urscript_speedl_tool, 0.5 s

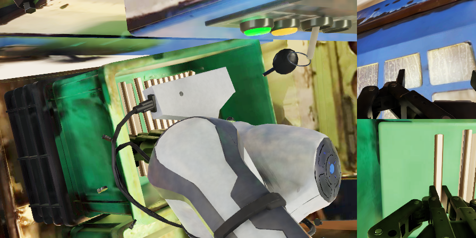R 531 693 80, -6 99 15, 95 1 31, 11. L -155 408 97, 13 87 48, -98 3 22, 88. Camera 817, 67 73 13, 73 -68 0

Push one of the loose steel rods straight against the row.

speedl(in_tool([0.004, 0.044, 0.005, 0.00, 0.00, 0.00]), a=5) # right
rq_move(255) # right
speedl(in_tool([0.000, 0.000, 0.000, 0.00, 0.00, 0.00]), a=5) # left
rq_move(0) # left
